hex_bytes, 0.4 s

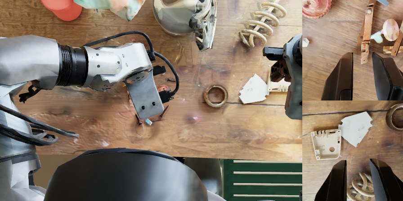R 215 563 65, -2 98 -19, -100 0 9, 19. L -33 691 81, 1 100 -2, -94 0 -35, 17. Camera 705, -1 100 4, 100 1 0

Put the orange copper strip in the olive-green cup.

800800800800800800C847FF7FE815800800800C7A
